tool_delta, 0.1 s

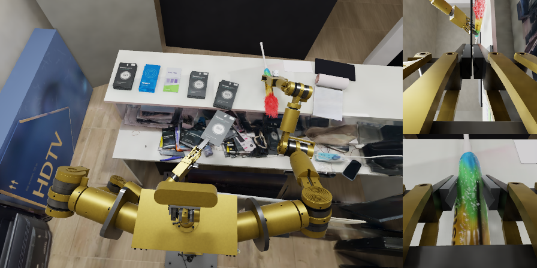R 418 1082 938, 2 66 75, 100 0 -3, 32. L 44 1039 487, 62 0 79, 0 100 0, 3. Camera 1464, 2 89 45, 100 -2 0

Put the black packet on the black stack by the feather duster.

R500500500500500500468 L500502507500500501497
